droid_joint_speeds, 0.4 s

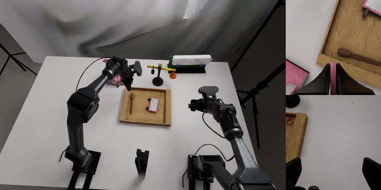R joints 2 58 -42 1 42 -1, 269 -278 214, 58 6 -81, 7 -100 -2, 84. L joints -17 119 -101 -6 65 52, 420 95 157, 18 -18 -97, -95 -28 -13, 6. Camera -119 -6 930, 51 2 -86, 5 -100 0

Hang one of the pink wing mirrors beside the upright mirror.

[-0.01, 0.00, 0.00, 0.02, 0.00, -0.02, 0.15, -0.15, 0.11, -0.05, 0.56, 0.00, 0.15, 1.00]
